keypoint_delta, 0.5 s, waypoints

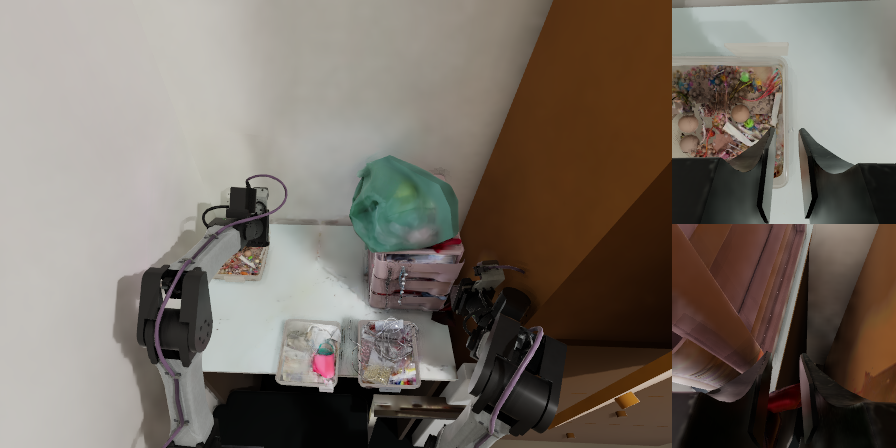R 313 793 483, -18 25 95, 98 11 16, 24. L -220 762 630, 5 72 69, 100 0 -8, 19. Camera 868, 0 74 67, 100 1 0

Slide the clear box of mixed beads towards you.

R502505543493503498502504500 L500557500503499502494499501
